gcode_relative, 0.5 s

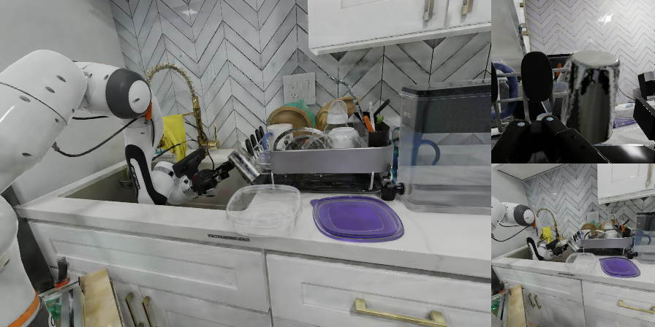R 534 114 312, 34 -83 43, -89 -44 -15, 73. Camera 184 -480 557, 53 78 -33, 80 -59 -11

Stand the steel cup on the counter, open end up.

G91 G1 X6.9 Y-15.1 Z7.5 A-0.2 B-0.1 C0.5 S73.5
